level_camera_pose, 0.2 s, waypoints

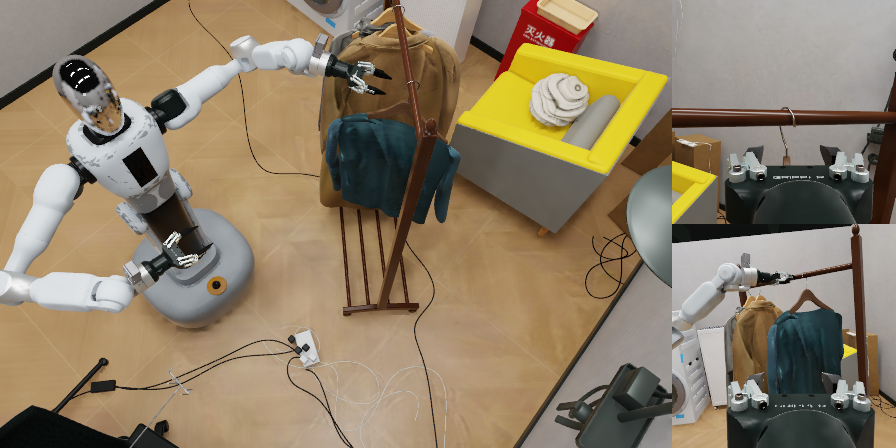R -387 1365 657, 73 10 67, 66 11 -74, 70. L 166 1183 1087, 94 11 -32, -31 -10 -95, 70. Camera 2575, 1 89 46, 100 -1 0
R403841414573510567566511426070 L541796522594511468469490405070

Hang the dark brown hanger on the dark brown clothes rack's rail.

L542797521594513468469490405070
